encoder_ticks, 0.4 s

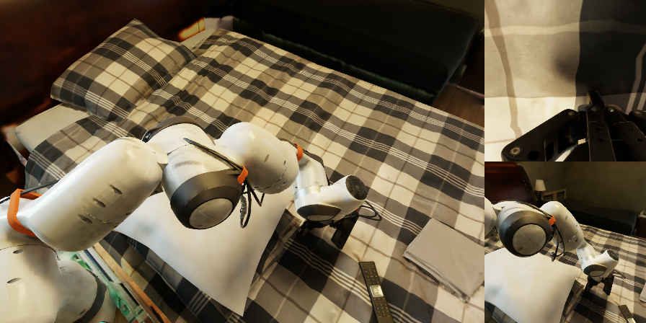R joints -22 60 -4 -84 23 133 -138, 606 -247 303, -2 25 -97, -100 -9 0, 0. Camera 117 -393 1230, 48 42 -77, 66 -75 0
1796,2727,1999,1091,2315,3560,479,0

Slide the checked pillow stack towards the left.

1804,2709,2000,1066,2314,3560,492,0
